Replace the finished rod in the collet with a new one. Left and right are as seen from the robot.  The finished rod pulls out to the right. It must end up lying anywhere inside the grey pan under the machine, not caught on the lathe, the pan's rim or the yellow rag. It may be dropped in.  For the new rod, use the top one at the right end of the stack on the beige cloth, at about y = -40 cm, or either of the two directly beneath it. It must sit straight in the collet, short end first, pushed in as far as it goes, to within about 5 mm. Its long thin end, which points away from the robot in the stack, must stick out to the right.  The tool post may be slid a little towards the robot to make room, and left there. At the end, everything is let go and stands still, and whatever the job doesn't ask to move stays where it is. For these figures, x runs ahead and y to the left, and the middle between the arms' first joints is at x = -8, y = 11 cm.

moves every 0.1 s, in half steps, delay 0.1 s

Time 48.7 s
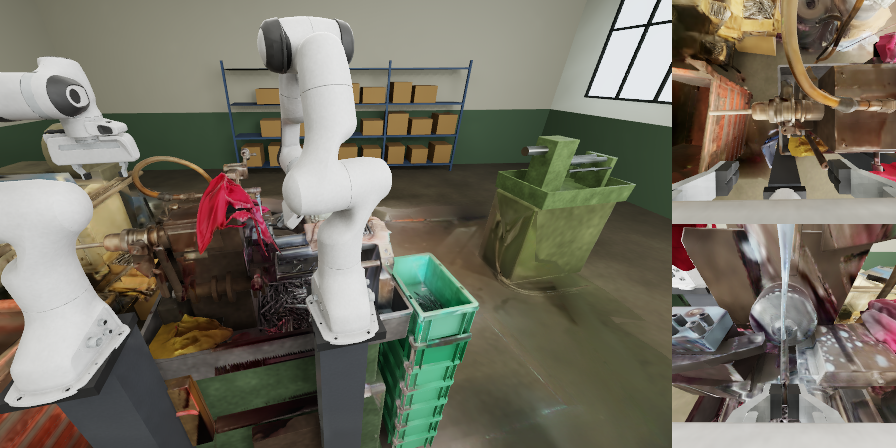C528 R445620483431571484477500597004e485480437 L335559443500600499598500522079e359474330

R467498491498500500496
R467498491
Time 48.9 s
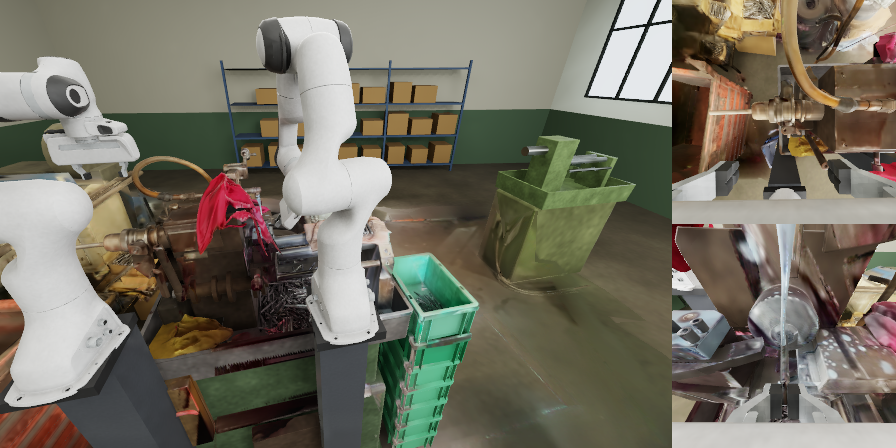C528 R442620483431571484477500597004e484480437 L335559443500600499598500522079e359474330

R482500496
R484500497490500498496
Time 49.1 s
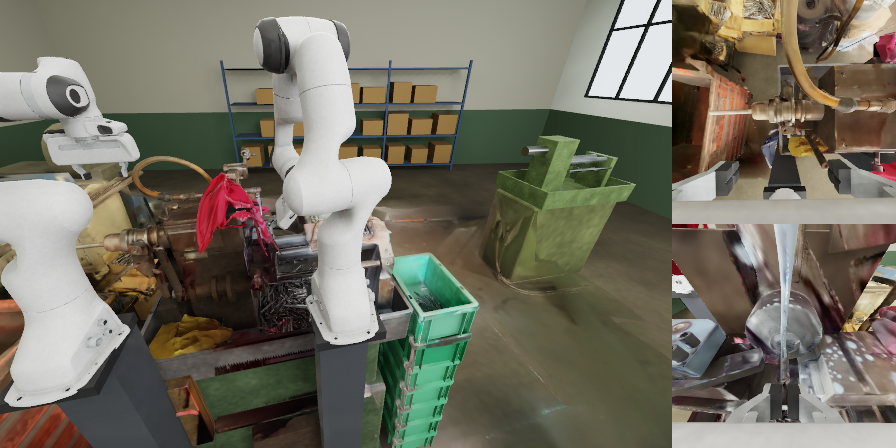C528 R439620482431571483477501597004e483480437 L335559443500600499598500522079e359474330

R482498496482500496496
R478498496482498496496
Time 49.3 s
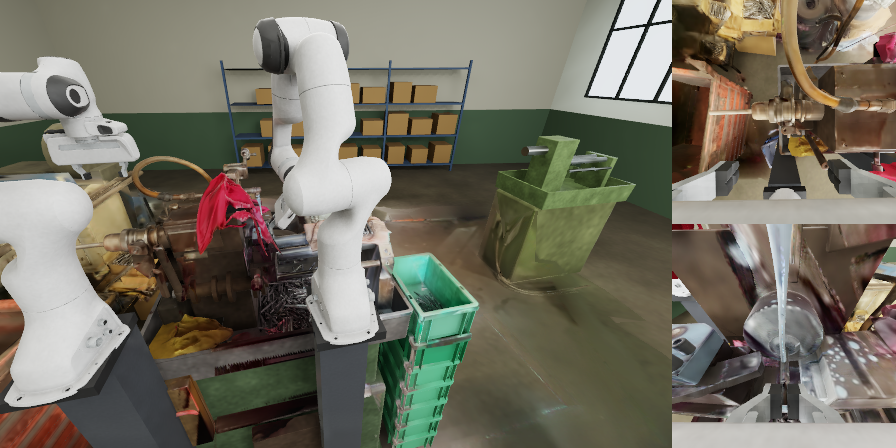C528 R437620481432571481478505597004e482480437 L335559443500600499598500522079e359474330

R484498497486500497496
R491498496488500498496
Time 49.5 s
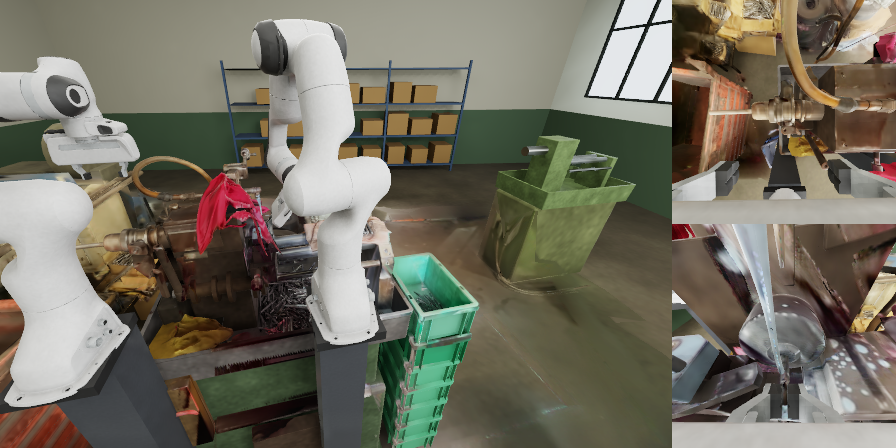C528 R435620481433570476478511597004e481481438 L335559443500600499598500522079e359474330

R490498498488498498496
R488498498490498498496
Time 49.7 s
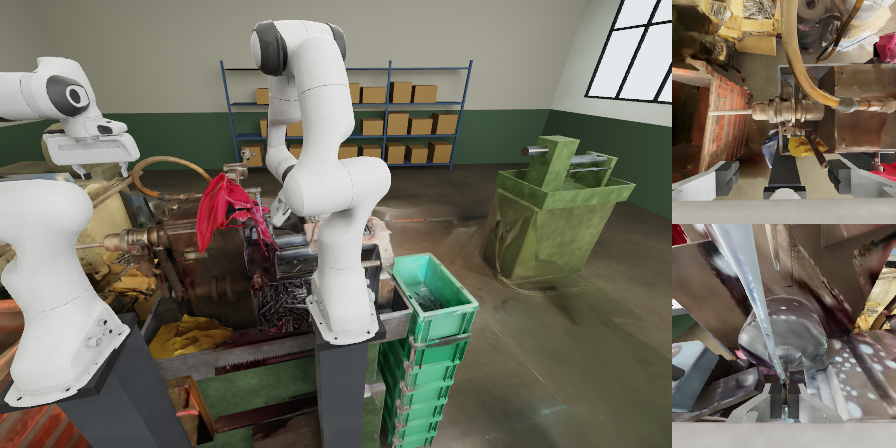C528 R434620481434570474478516596004e481481438 L335559443500600499598500522079e359474330

R488500498
R491498496
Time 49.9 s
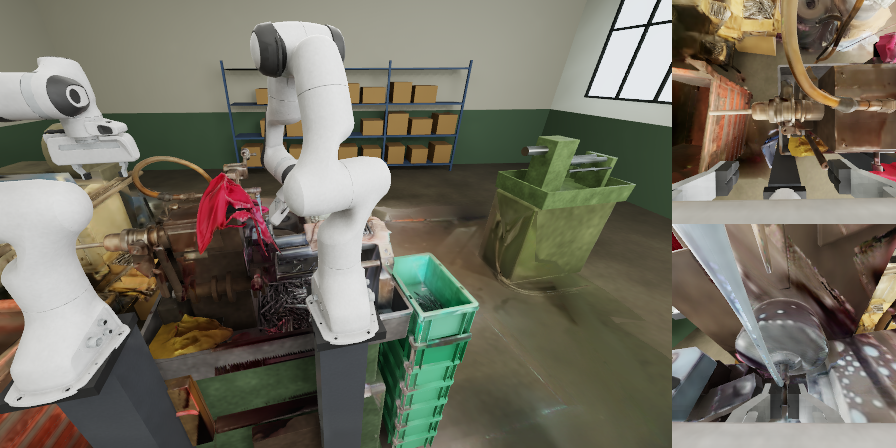C528 R432620480434570471478518596004e480482438 L335559443500600499598500522079e359474330

R493500496
R496500499
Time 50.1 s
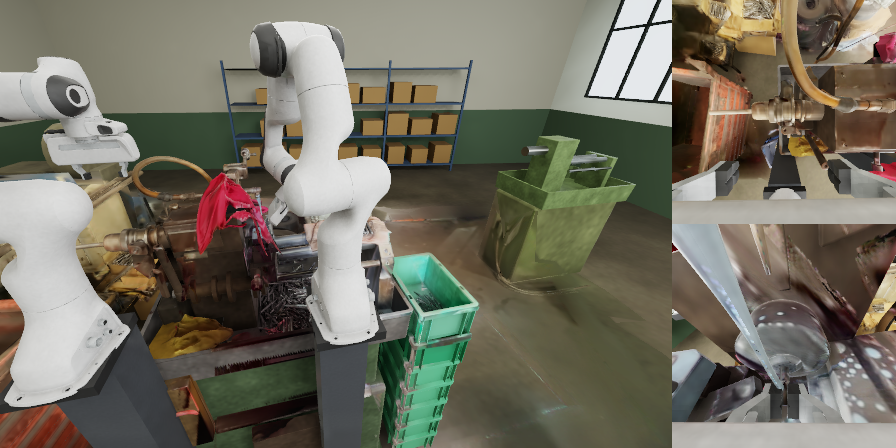C528 R432620480434570471478519596004e480482438 L335559443500600499598500522079e359474330

hold
hold
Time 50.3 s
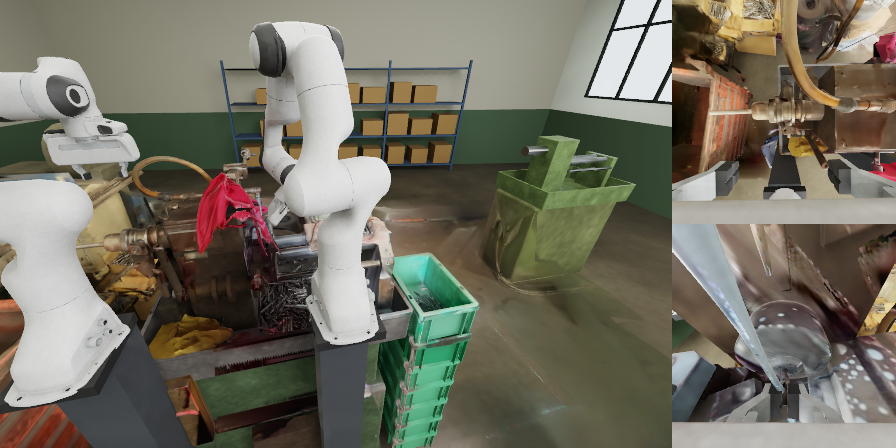C528 R431620480434570471478519596004e480482438 L335559443500600499598500522079e359474330

R500500500500500502514
R500500500500500502510
R500500500500500500509
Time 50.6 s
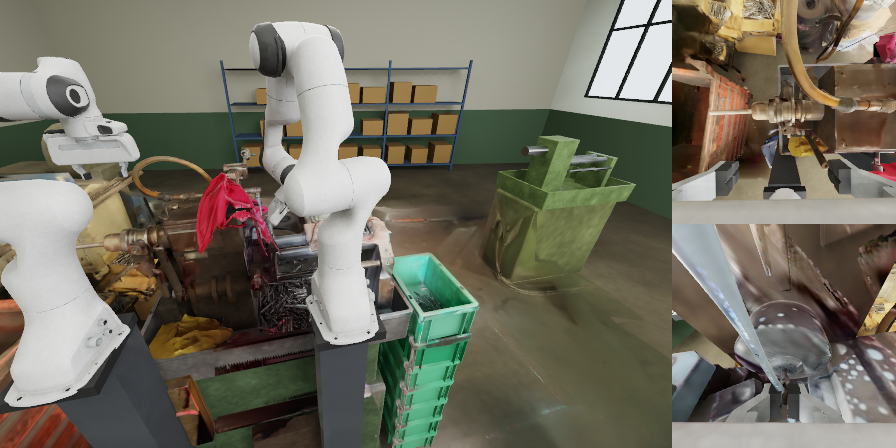C528 R431620480434569471478519596011e480482438 L335559443500600499598500522079e359474330

hold
hold
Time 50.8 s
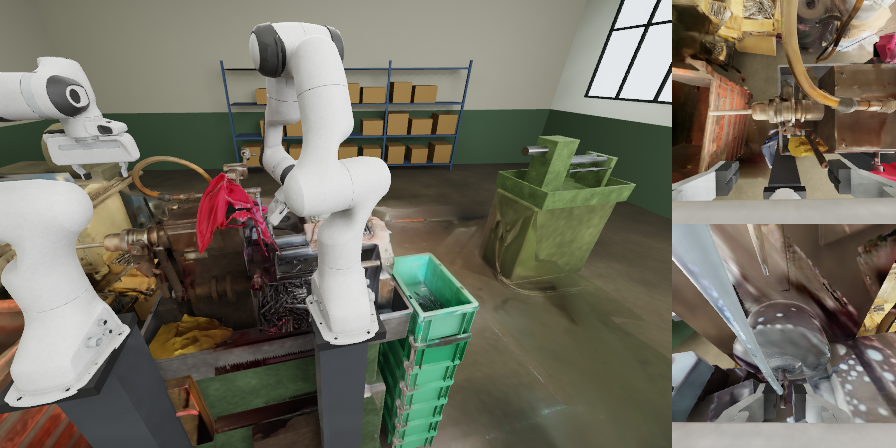C528 R431620480434569471478519596013e480482439 L335559443500600499598500522079e359474330

hold
hold
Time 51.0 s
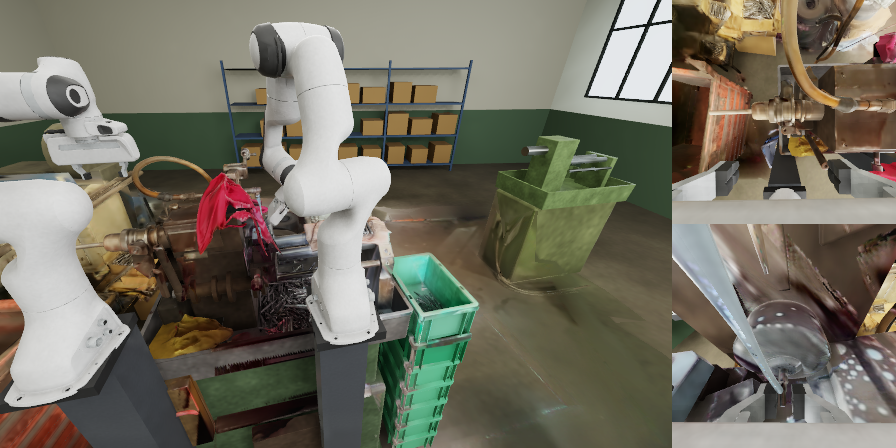C528 R431620480434569471478519596012e480482439 L335559443500600499598500522079e359474330

hold
R511490504
R523482509
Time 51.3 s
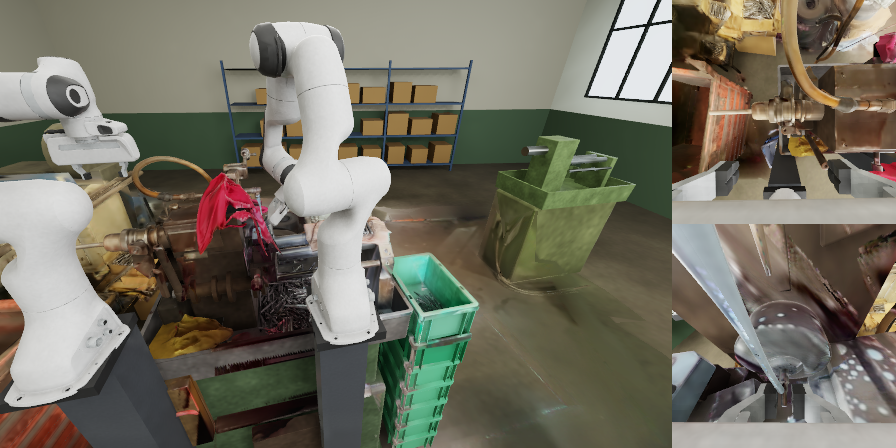C528 R432620480434570471478519596012e480482438 L335559443500600499598500522079e359474330

R542466513
R555456511
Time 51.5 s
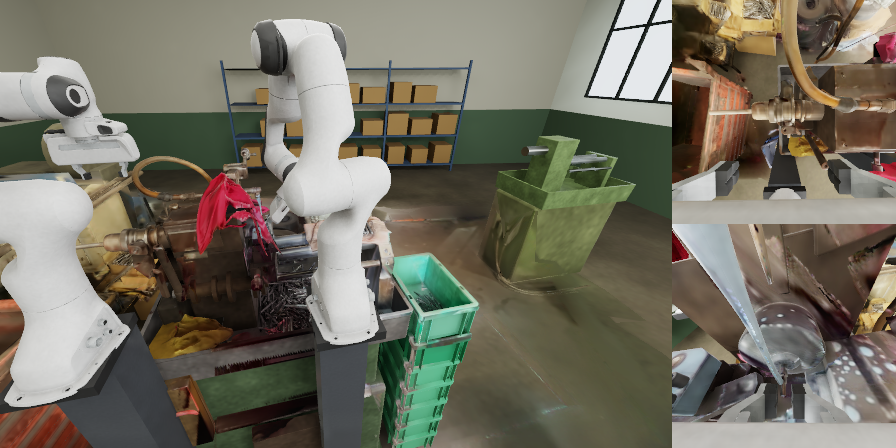C528 R434617481435570471478519596012e482480437 L335559443500600499598500522079e359474330

R561450510
R560450508
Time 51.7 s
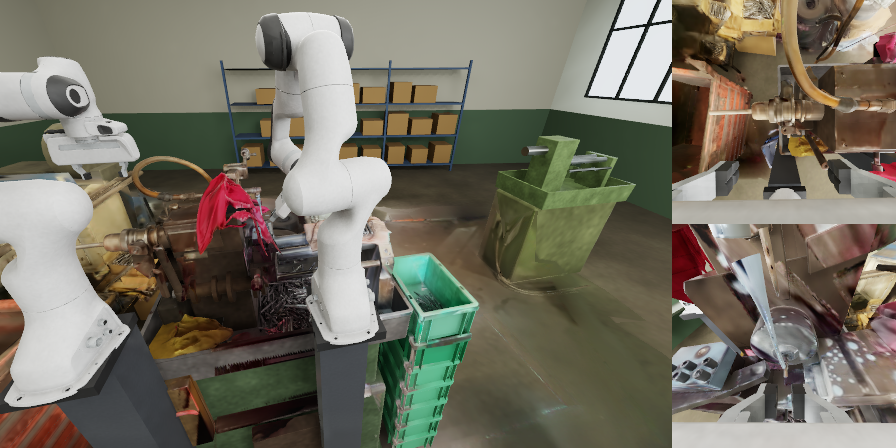C528 R441613483434570471478518596012e486477434 L335559443500600499598500522079e359474330

R534472503
R508492500
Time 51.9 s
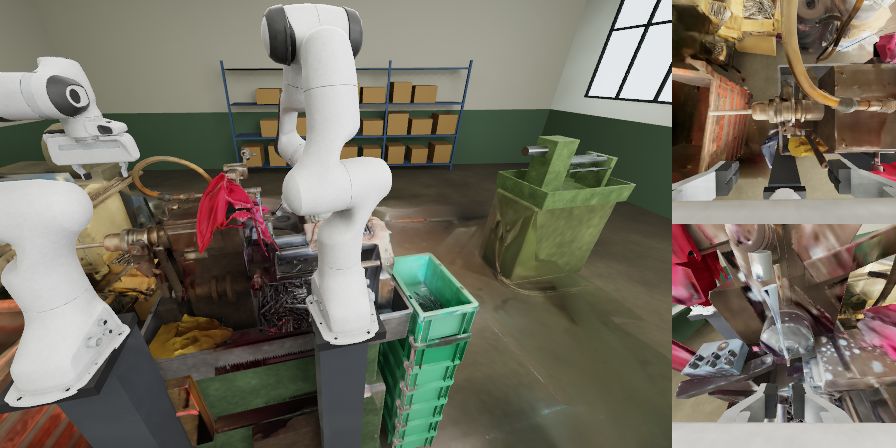C528 R446608484434570472478518596012e489475431 L335559443500600499598500522079e359474330

R494506499
R496504501
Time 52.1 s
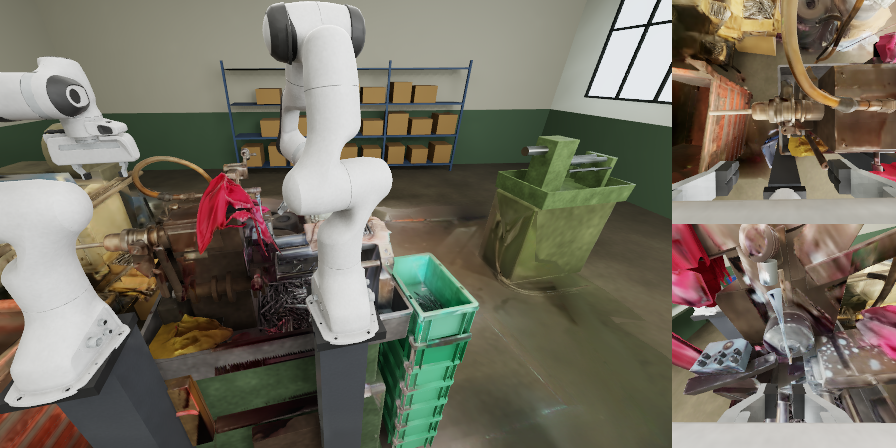C528 R446608483435570471477519596012e490475430 L335559443500600499598500522079e359474330

R499500504
hold
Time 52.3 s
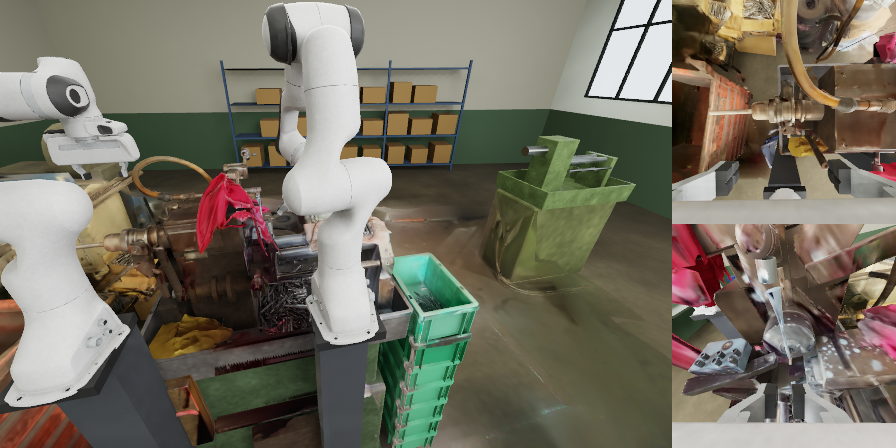C528 R446607483435570471477519596012e490475430 L335559443500600499598500522079e359474330

hold
hold
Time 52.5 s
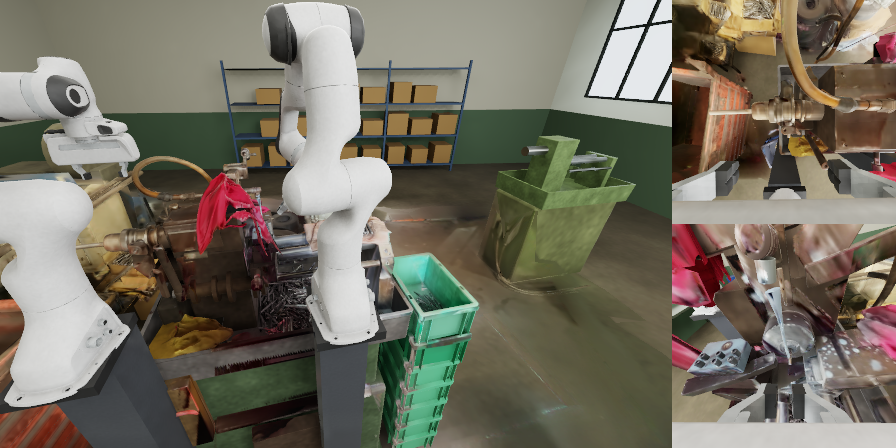C528 R446607483434570471478519596012e490475430 L335559443500600499598500522079e359474330

hold
hold
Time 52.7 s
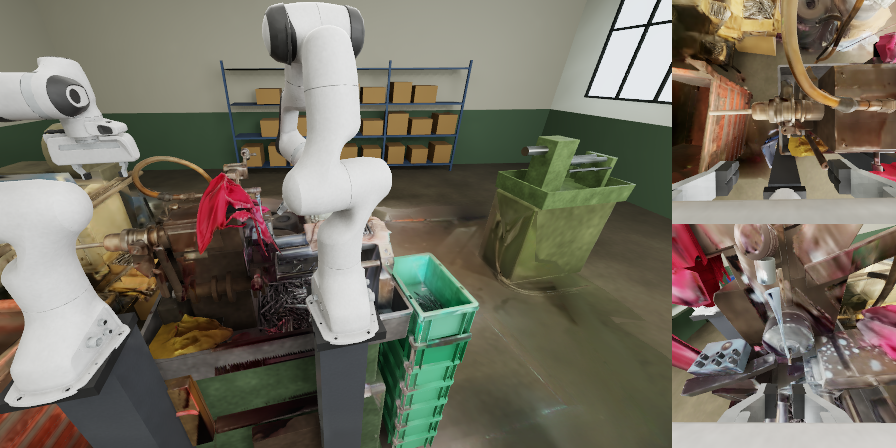C528 R446607484434570471478519596012e490475430 L335559443500600499598500522079e359474330

hold
hold
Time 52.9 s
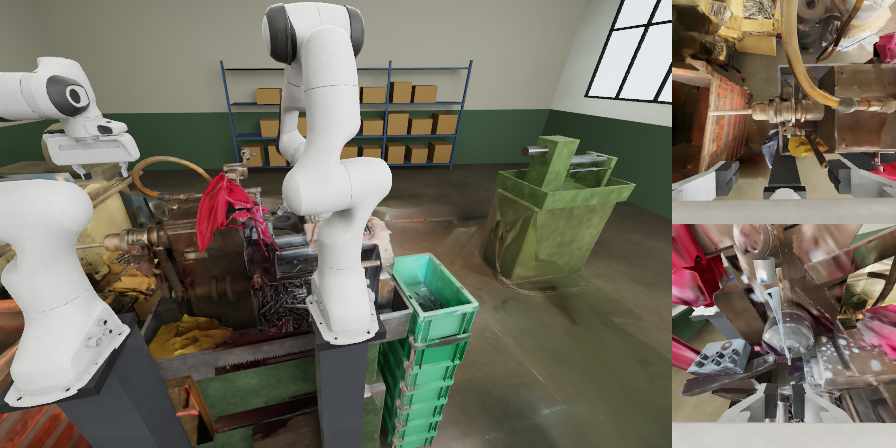C528 R446608484434570471478519596012e490475430 L335559443500600499598500522079e359474330

hold
hold
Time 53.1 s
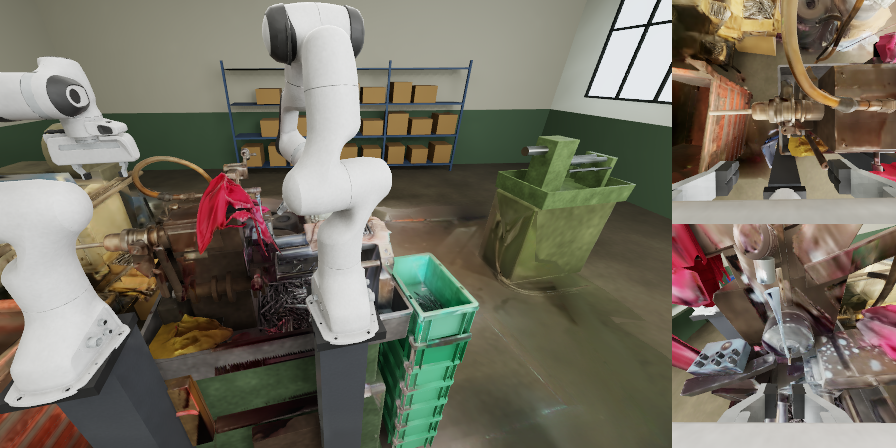C528 R446608484434570471478519596012e490475430 L335559443500600499598500522079e359474330

hold
hold
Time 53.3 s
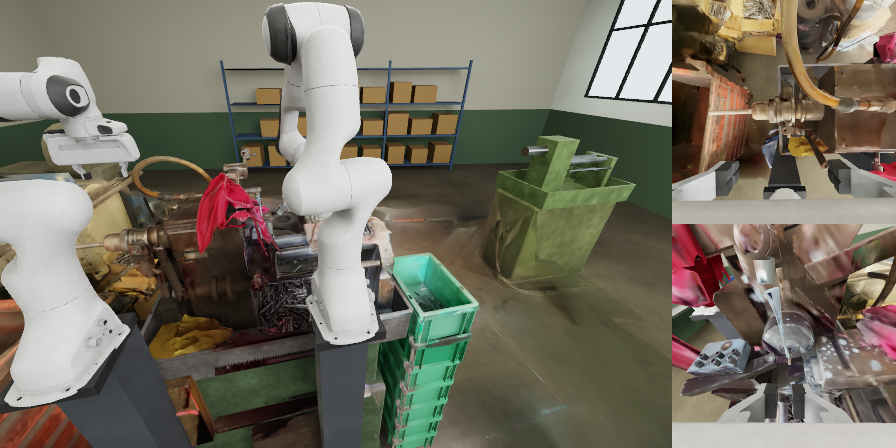C528 R446608484434570471478519596012e490475430 L335559443500600499598500522079e359474330

hold
hold
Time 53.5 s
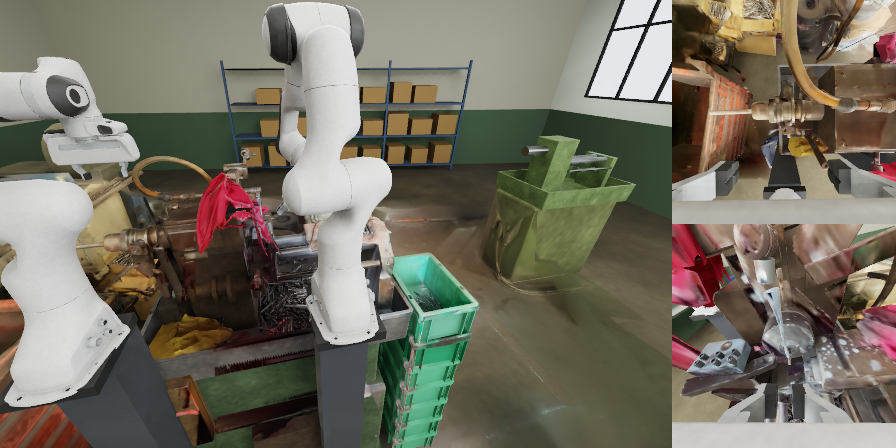C528 R446608484434570471478519596012e490475430 L335559443500600499598500522079e359474330

done
